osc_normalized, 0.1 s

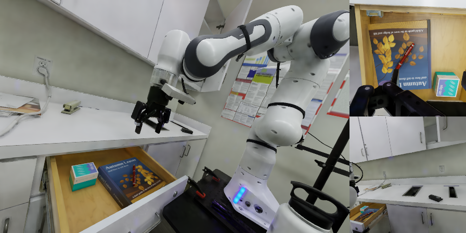R 326 339 114, 0 0 -100, 1 100 0, 88. Camera 23 623 250, 59 -80 -12, -74 -60 31

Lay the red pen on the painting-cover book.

done
